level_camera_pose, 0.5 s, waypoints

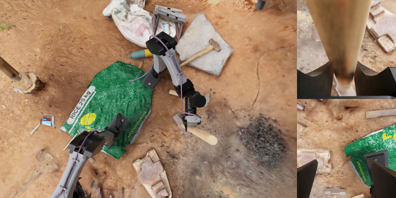R -326 847 -304, -16 98 -12, -60 0 80, 87. L 224 862 -20, 3 26 -97, -100 8 0, 30. Camera 1160, 0 98 17, 100 0 0
R418712174484598488440500580087 L556715245503526403400508500030

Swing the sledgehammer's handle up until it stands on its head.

R418712174483598488441500580087 L556716247476515404403503524000
